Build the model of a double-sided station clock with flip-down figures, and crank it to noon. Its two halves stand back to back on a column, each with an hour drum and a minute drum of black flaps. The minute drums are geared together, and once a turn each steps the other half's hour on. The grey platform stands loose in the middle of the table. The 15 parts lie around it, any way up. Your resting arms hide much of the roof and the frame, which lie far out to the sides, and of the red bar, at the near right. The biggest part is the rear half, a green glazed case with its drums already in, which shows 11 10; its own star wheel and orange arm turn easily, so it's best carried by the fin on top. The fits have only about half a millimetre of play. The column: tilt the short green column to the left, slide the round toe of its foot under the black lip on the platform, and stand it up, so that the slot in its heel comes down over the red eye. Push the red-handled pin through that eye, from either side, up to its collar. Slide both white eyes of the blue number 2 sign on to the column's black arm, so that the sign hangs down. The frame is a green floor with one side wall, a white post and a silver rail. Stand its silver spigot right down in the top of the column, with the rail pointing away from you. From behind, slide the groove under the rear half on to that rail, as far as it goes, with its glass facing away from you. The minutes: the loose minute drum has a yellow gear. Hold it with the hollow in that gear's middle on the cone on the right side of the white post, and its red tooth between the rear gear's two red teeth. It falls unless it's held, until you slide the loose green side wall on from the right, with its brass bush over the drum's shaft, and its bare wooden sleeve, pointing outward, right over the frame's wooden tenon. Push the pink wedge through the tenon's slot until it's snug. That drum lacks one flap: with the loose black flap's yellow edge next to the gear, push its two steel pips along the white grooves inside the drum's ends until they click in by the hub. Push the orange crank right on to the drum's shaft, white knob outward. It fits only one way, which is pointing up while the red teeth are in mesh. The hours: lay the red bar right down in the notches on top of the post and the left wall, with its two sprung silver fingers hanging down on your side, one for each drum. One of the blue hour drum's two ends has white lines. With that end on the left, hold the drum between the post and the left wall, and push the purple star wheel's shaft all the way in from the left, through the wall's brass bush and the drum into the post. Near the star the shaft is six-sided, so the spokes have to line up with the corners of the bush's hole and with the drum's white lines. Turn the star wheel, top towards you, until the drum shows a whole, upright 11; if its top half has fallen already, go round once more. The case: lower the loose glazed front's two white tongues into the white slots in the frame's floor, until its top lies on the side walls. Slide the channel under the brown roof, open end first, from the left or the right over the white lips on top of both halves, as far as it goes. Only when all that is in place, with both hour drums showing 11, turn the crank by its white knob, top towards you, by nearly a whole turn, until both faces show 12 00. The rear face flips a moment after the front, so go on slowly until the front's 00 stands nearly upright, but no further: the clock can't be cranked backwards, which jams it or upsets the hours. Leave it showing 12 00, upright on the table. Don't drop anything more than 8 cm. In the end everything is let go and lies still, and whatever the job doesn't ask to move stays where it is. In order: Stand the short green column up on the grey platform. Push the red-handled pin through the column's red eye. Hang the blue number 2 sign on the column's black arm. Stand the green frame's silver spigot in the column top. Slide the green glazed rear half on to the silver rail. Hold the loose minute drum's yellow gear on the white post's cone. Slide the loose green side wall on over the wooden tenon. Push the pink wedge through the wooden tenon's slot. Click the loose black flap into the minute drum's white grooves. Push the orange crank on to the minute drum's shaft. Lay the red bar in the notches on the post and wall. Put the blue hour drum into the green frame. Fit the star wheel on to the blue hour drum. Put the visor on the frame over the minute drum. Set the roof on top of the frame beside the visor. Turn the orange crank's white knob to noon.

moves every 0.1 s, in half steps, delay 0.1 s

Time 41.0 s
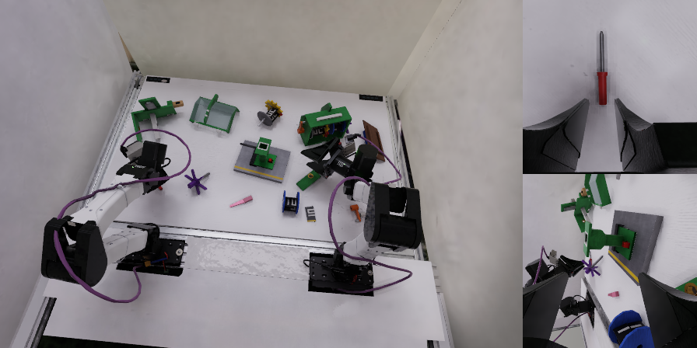C562 R544701376432524570536593503088 L412719360459577549577501564034

hold
L498508506
L495516509503498499500
L491526512
L494530517
L497526520
L503520522507502498500
